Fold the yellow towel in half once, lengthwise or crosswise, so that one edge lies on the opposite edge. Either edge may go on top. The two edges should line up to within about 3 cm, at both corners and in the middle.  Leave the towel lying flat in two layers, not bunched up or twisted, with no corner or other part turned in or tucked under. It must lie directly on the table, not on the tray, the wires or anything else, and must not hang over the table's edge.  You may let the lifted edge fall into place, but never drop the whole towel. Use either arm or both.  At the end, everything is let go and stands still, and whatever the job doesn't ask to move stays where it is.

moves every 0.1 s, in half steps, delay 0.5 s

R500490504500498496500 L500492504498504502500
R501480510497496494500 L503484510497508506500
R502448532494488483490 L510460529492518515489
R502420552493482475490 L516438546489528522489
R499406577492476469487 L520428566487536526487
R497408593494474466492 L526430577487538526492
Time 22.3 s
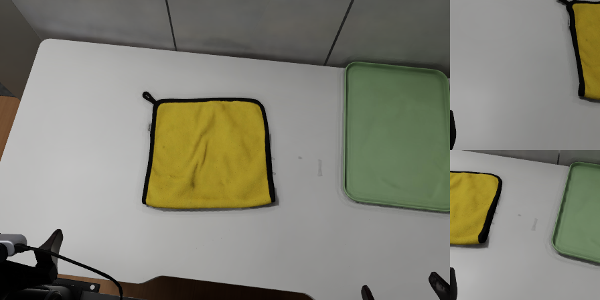C570 R563650254489548587599498514100 L418659270507567574600496495100

R493420610494474465488 L531440591487540524488
R491430620494472465491 L530448599489540526491
R484446629496472466489 L533460607489542524488
R478458634496472466492 L535470608491540521492
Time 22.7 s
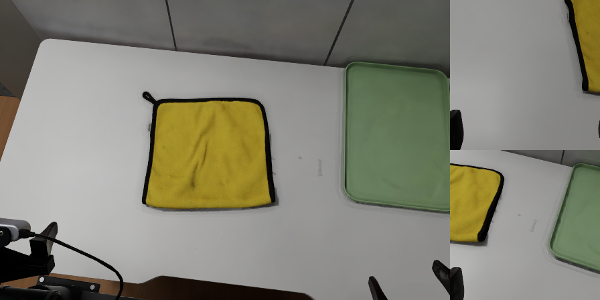C570 R563640260487555583597490522087 L418652276507574567598506483086

R471474639496472470489 L540484612490540517489
R467486639496472470492 L542494612490538517492
R464500637496472470490 L546506609490538515490
R460512636496472470493 L546514609492538513493
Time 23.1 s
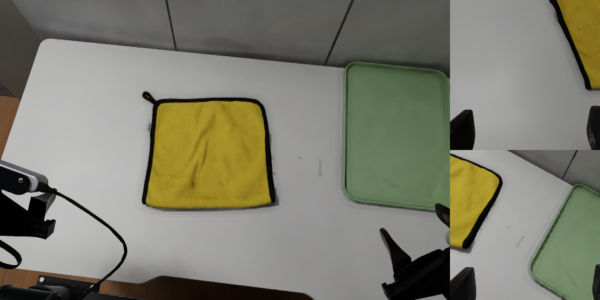C570 R561630276486561578590476536073 L422644289509581558591516463073

R456526632497472472490 L547526605492538513490
R453532629497472474493 L549530603493536511493
R451544623499474474491 L550540599493536511491
R448552619499474474493 L550546597493534509494
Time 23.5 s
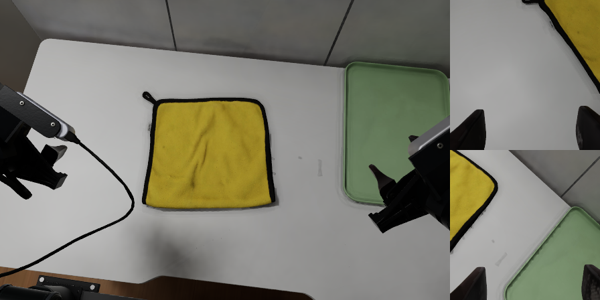C570 R556627298484568572579465551060 L426642308511587548579522443059

R445564613499472476491 L549556591493534509491
R445568608497472478494 L551560586493534509493
R444576600497472478500 L550566580493534507500
R443584596499472478500 L550572578493532507500
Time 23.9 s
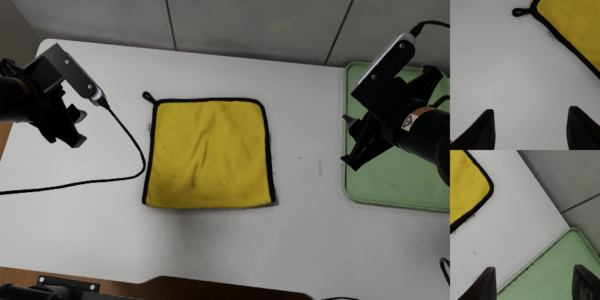C570 R548633320484574565564457564047 L432647325512591539563523426046

R442590588499472478500 L549578571493532505500
R444594581500474480500 L548580567493532505500
R445600573500474480500 L550584560495532505500
R444604567500474480500 L549588556495530505500
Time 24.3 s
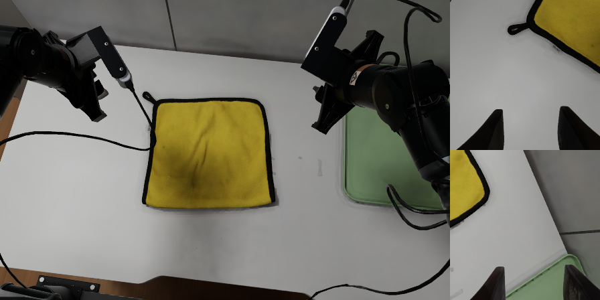C570 R538648339484579559546453576038 L440659342512595530545521413036

R445608559500472480500 L548594548494530503500
R446610553500472482500 L546596545494530503500
R451602542500474484500 L543590537494528503500
R456594536500478486500 L540582531494524501500
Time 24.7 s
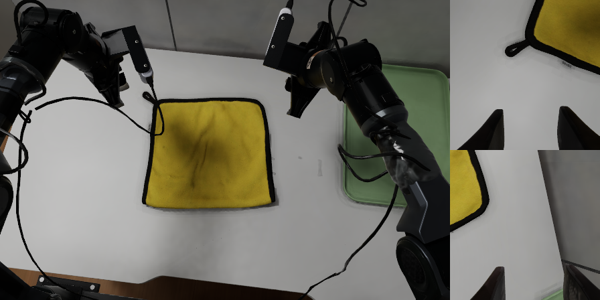C570 R530663351485583554531452582038 L445672352513597522530518406036

R465578526501480488500 L535568522496520500500
R470564522503482490500 L530556516498518498500
R478546517503486492500 L526542511498514498500
R482534514503490494500 L524532511500510498500
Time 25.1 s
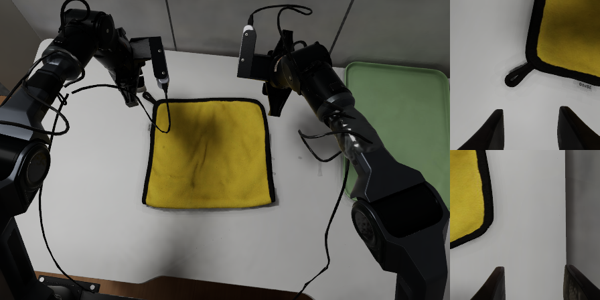C570 R521683359486586549513452587038 L451689360512598515514513402036

R487514512504494498500 L521516507502506498500
R493502509504496500500 L519504504
R495496509 L515498504
R497492508 L514498502
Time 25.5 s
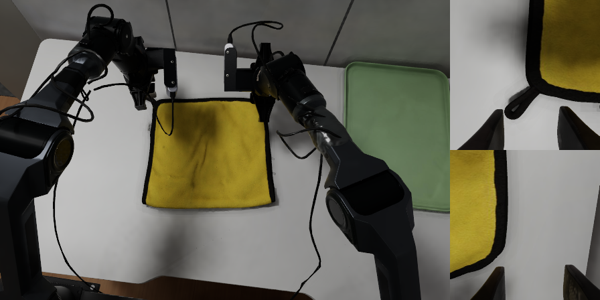C570 R515698362487588546501454589038 L454701363512599510503509400036

R497494506 L512498503
R497494506 L512498503
R497494506 L512498503
R497494506 L512498501
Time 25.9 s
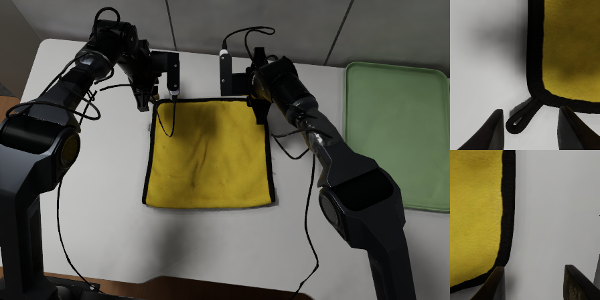C570 R514702362487588545498454589038 L456704364512599509499509400036

R497496506 L512498503
R497494506 L512498503
R497496506 L512498501
R497496506 L512498501
R499496506 L512498501
R497496504 L512498501
R497496504 L512498501
R499496504 L512498501
R499496504 L510498501
R499496504 L510498501
R499496504 L510498501
R499496504 L510498501
R499496504 L510498501
R499496504 L508498501
R499496504 L504498501
R499496504
R499496504
R499496504
R498498502
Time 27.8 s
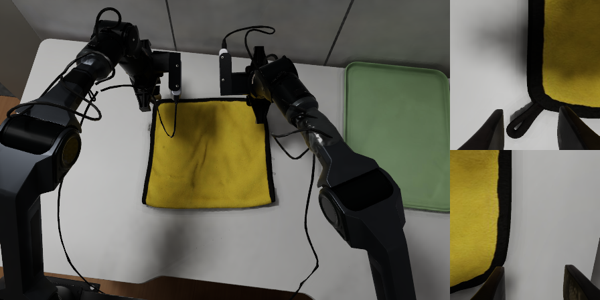C570 R514702363487588546498453588038 L457704364513599509499510400036

hold
R495518507 L521518506498500500500
R491534507498498500500 L537534508
R491534507 L537536504
R493538505496500499500 L522542495492500501500
R496536502 L508540497494498501500
R498534500 L498538498494498501500
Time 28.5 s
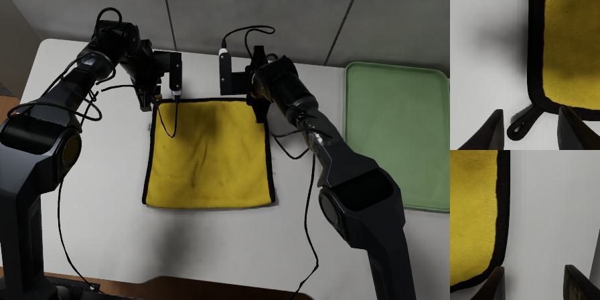C570 R513702363487587547497453588038 L457704365513599510499510401036

R498528496496500500500 L498530496
R498524498 L498526498
R498524498 L496522500
R498522500 L496522500
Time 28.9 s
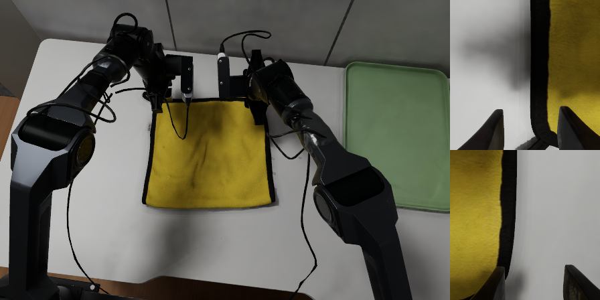C570 R513708364487588546496454589038 L463710366513599508498509400036

R498522500 L496524497
R500522500 L495526495
R500524498 L493526495
R501522496 L493522495
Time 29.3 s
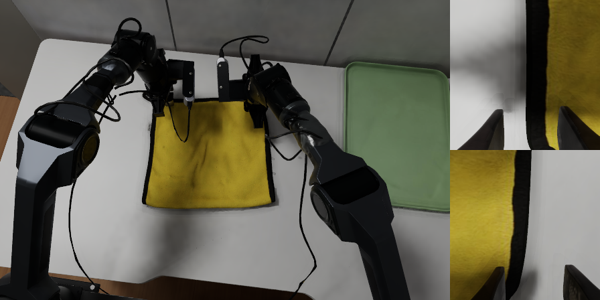C570 R513713364488589544496455589038 L463715366513599507498507400036

R501522496 L493520493
R501522494 L493520493
R503520494 L493520493
R503520494 L493518493
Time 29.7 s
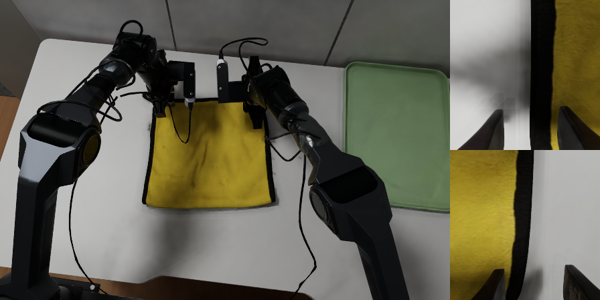C570 R512714365487588545496454589038 L463717366514599508498508400036

R503520494 L493518493
R503520494 L493518493
R503520494 L493518493
R503518494 L493518493
R503520494 L493518493
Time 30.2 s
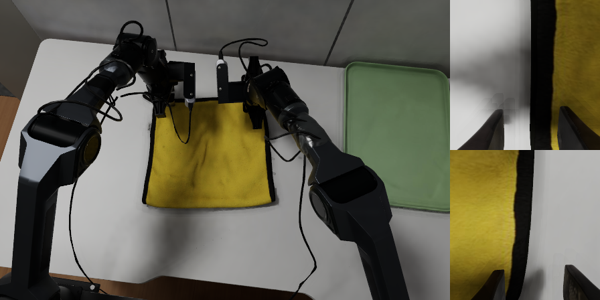C570 R512714365487588545496454589038 L463717366514599508498508400036

R503520494 L493518493
R503520494 L493518493
R503520494 L495516493
R503520494 L495512493
R503518494 L495512493
R503516494 L495512493
R503514496 L495512493
R503512496 L495512493
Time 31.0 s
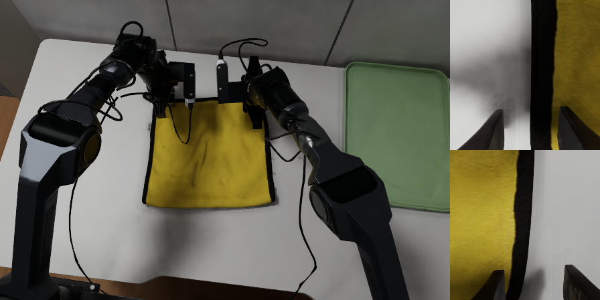C570 R512714365487588546496454588038 L463718366514599508499508400036

R503512494 L495510493
R503512496 L495510493
R503512496 L497510492
R503512496 L497510492
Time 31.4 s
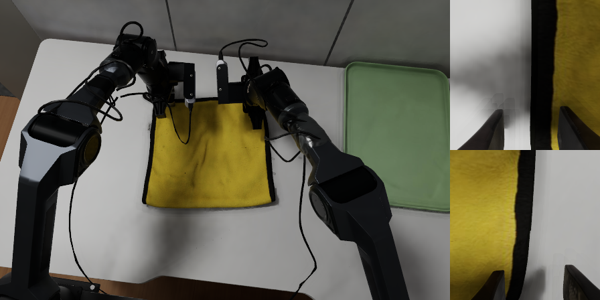C570 R512715365486588546496453588037 L463718366514599508499508400036

R503512496 L497508492
R503512494 L495508495
R503510496 L495508495
R503510496 L497508492
R506522481488506503500 L501512490497506506500
R508534467479512507500 L502514486499512512500
R513536454469518510500 L504514483500518516500
R513538442463522511500 L508514481500524520500
R511536444466516506500 L506514481500518516500
R511534440466514502500 L506514481498518516500
R511534438464512502500 L507516479498516514500
R512532436464512502500 L507516477498516514500
R511532444470508500500 L506516479497512510500
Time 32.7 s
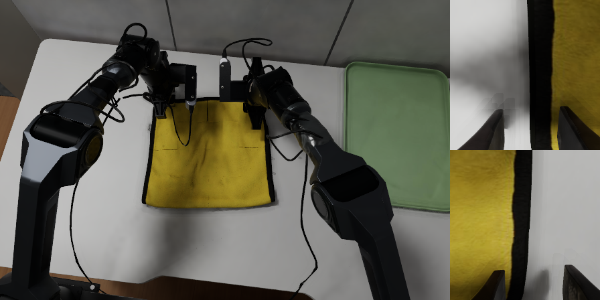C570 R512715364484589543503457590037 L463718366511599509494510401036

R510530448472506499500 L505516477495510511500
R512528448474506499500 L505516477495510511500
R512528446472506499500 L505516477495512511500
R512526446472506499500 L505516477495512511500
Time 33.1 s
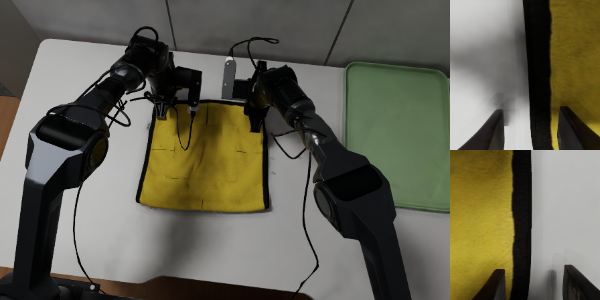C570 R513716360483592536513466593037 L464717366505599511486512402036

R514526446470506502500 L505516475495512511500
R512526452476504499500 L503516477493508511500
R511524458479502496500 L503516477493506509500
R512524464483500496500 L502516480493504507500
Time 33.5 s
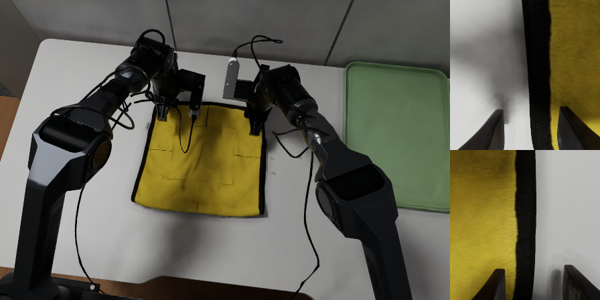C570 R513716357482594530518473595037 L465717366502599513480513403036

R510522467483498496500 L502516480493504505500
R510522467485498496500 L500516480493504505500
R510522469485498496500 L500518480493504505500
R510522471485498496500 L500516480493502505500
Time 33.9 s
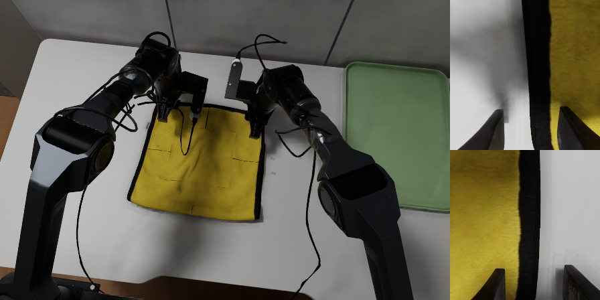C570 R514717354480595525522480595037 L466717365499599514476513404036

R510522471485498496500 L500516480493502505500
R509522473487498496500 L500516480493502505500
R511522472487498496464 L500516480493502505464
R511522472487498496464 L500516480493502505464
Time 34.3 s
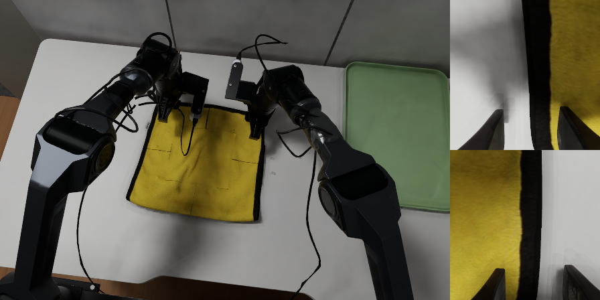C570 R514717354480595524523481596037 L466717365499599514476513404036

R510520481489498495480 L500516486495502505480
R510520481491498495492 L499516488494502503491
R510518483491498495492 L499514488494502503491
R510518483491498495492 L499514488497502504491
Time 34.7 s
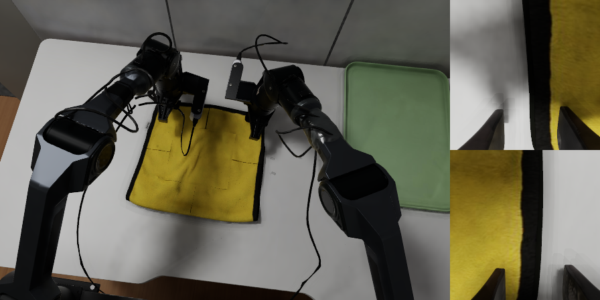C570 R514717353480595522523482596029 L466717365499599513475512404028

R505492495498498500492 L498486498497502494491
R501466508503496508492 L499460506500502486491
R502440500512498513492 L496434499506502479491
R501414490520498516492 L495408493513500476491
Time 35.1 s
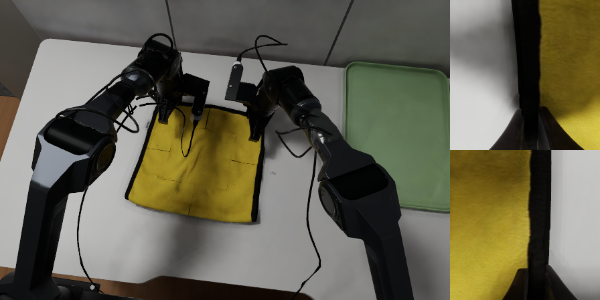C570 R514717352479596521524484596010 L466718364498599512475512404010

R500394484526498511492 L492390487520500481491
R498382484527498505492 L490380487523500487491
R495384472524496501492 L489384475521502493491
R491390461520496500492 L486392465520502496491
R489402447516496496492 L484400452518504498492
